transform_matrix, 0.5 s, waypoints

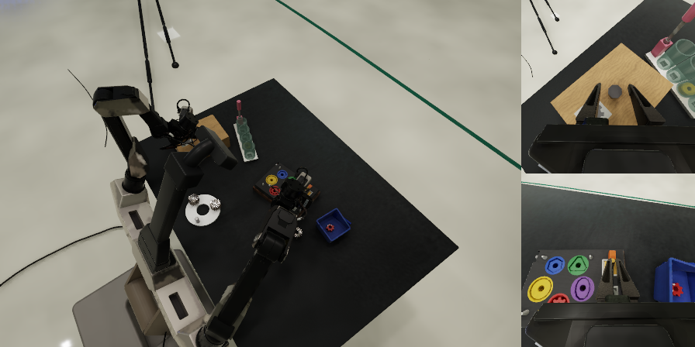R 497 -113 90, 85 22 -48, 24 -97 -2, 10. L 283 389 119, 61 55 -57, 67 -74 0, 51. Camera 47 -473 1038, 30 46 -84, 83 -56 -1
right matrix: 0.471 0.242 0.849 0.497 0.100 -0.970 0.221 -0.113 0.877 -0.019 -0.481 0.090; gripper: 0.010
left matrix: 0.420 0.673 0.609 0.283 0.381 -0.740 0.555 0.389 0.824 -0.001 -0.567 0.119; gripper: 0.051

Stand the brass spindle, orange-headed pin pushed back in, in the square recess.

right matrix: 0.471 0.241 0.849 0.499 0.100 -0.970 0.220 -0.112 0.876 -0.019 -0.481 0.088; gripper: 0.026
left matrix: 0.418 0.673 0.610 0.283 0.382 -0.740 0.554 0.388 0.824 0.001 -0.566 0.119; gripper: 0.052
